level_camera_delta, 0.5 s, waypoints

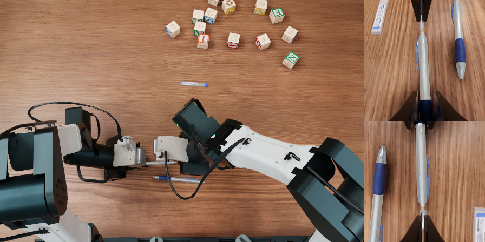R 2 871 187, -40 92 -1, -1 1 100, 5. L -95 883 183, 79 61 -1, 1 -2 -100, 17. Camera 898, 0 95 32, 100 0 0

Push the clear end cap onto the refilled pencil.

R501503500499500499497 L500500500500500500499
